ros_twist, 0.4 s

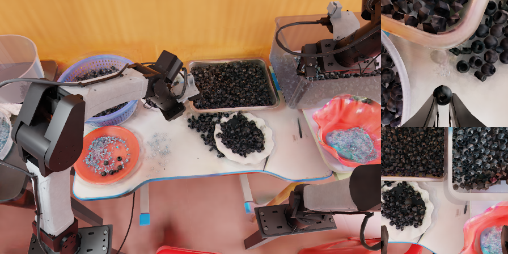R 272 -348 297, 45 1 -89, 0 -100 -1, 98. L 356 -13 57, 21 -35 -91, -92 -37 -7, 12. Camera -110 5 708, 52 -6 -85, -11 -99 1

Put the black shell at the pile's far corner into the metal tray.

right_twist: {linear: {x: 0.000, y: 0.000, z: 0.000}, angular: {x: 0.00, y: 0.00, z: 0.00}}
right_gripper: {position: 0.098}
left_twist: {linear: {x: 0.036, y: -0.114, z: 0.081}, angular: {x: -0.20, y: -0.03, z: 0.15}}
left_gripper: {position: 0.007}
